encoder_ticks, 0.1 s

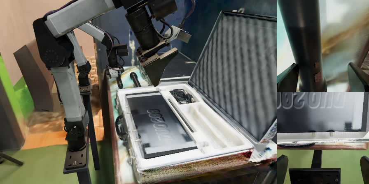R joints -12 86 110 -88 -5 -9, 275 -325 300, 45 0 -89, -2 -100 -1, 87. L joints -9 72 40 -52 -2 80, 202 284 43, 10 1 -99, -99 -3 -11, 58. Camera 123 -841 529, 18 86 -47, 98 -20 0
1909,3030,3305,1050,1987,1941,87,1945,2872,2504,1459,2029,2954,58

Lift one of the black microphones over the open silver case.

1909,3030,3305,1050,1987,1941,87,1946,2921,2477,1573,2026,2950,58
